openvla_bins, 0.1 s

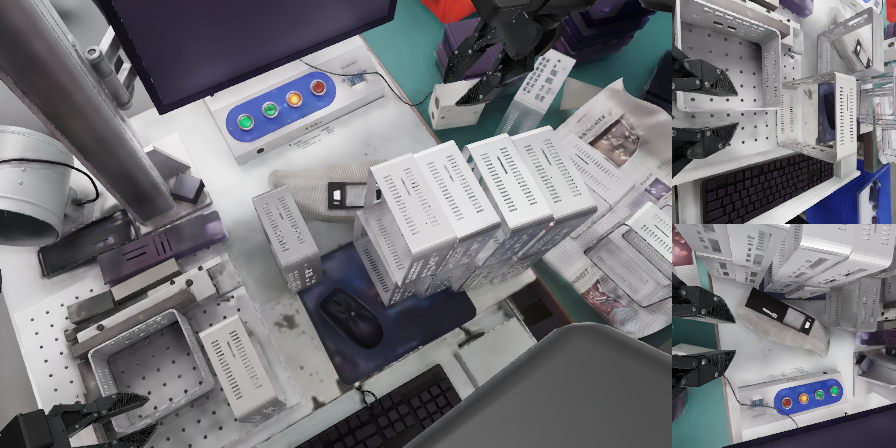R 177 -201 723, -40 38 83, -40 -89 22, 35. L -268 268 696, 62 -5 78, 48 81 -33, 34. Camera 811, 0 -38 -93

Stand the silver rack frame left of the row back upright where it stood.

128 128 128 128 128 128 80 127 128 127 128 128 128 81
